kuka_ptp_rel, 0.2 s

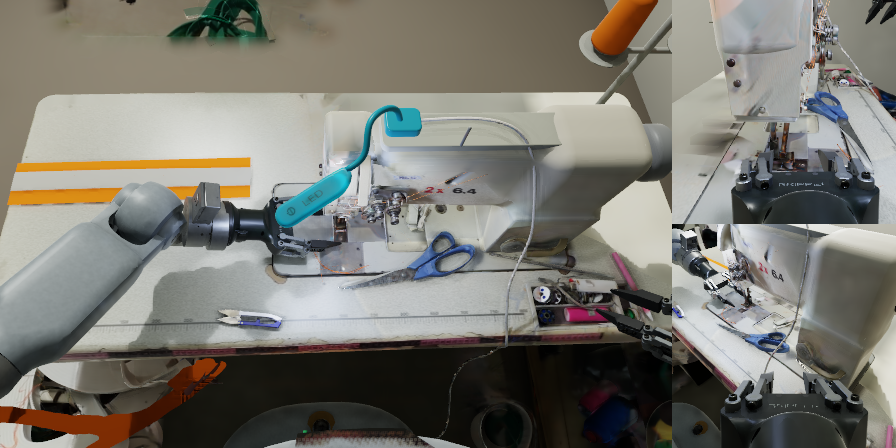R joints -127 57 83 118 24 -12 -66, 241 -375 167, 58 53 -62, 67 -74 0, 36. L joints 50 -53 14 -78 -23 -6 51, 420 -20 31, 9 -93 -36, -100 -10 -1, 55. Camera 99 26 756, 41 -6 -91, -5 -100 5

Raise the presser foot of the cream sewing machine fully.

R: GRIP(36.3)
L: PTP_REL {A1 6.59, A2 -0.13, A3 -0.28, A4 -7.23, A5 2.60, A6 4.08, A7 -11.30}
L: GRIP(59.9)
